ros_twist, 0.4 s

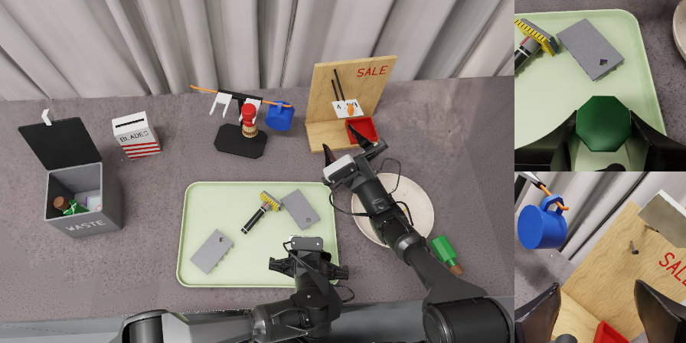R 456 -198 147, 95 31 -5, 28 -74 61, 66. L 217 -110 58, 64 -9 -76, -15 -99 0, 36. Camera 17 -8 848, 46 0 -89, -3 -100 -2

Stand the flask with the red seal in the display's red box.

right_twist: {linear: {x: -0.007, y: 0.017, z: 0.021}, angular: {x: 0.61, y: 0.37, z: -0.05}}
right_gripper: {position: 0.048}
left_twist: {linear: {x: 0.001, y: -0.017, z: 0.079}, angular: {x: -0.21, y: 0.00, z: -0.07}}
left_gripper: {position: 0.025}
